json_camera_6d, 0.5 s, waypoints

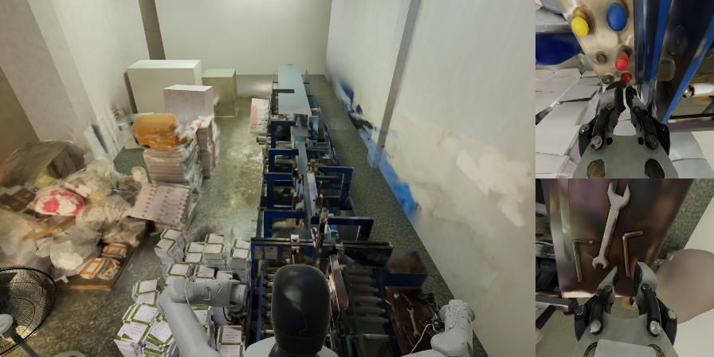R 780 702 1351, -2 59 80, 98 -15 13, 25. L -146 709 1407, 1 80 60, 99 7 -11, 0. Camera 1634, 0 -83 -55
{"right": {"position": [0.780, 0.702, 1.351], "rotation": [-0.195, -0.791, 0.580, 0.981, -0.148, 0.129], "gripper": 0.025}, "left": {"position": [-0.146, 0.709, 1.407], "rotation": [0.134, -0.599, 0.790, 0.991, 0.073, -0.113], "gripper": 0.000}}

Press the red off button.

{"right": {"position": [0.780, 0.702, 1.351], "rotation": [-0.195, -0.791, 0.580, 0.981, -0.147, 0.128], "gripper": 0.024}, "left": {"position": [-0.144, 0.730, 1.419], "rotation": [0.135, -0.596, 0.792, 0.991, 0.073, -0.114], "gripper": 0.000}}
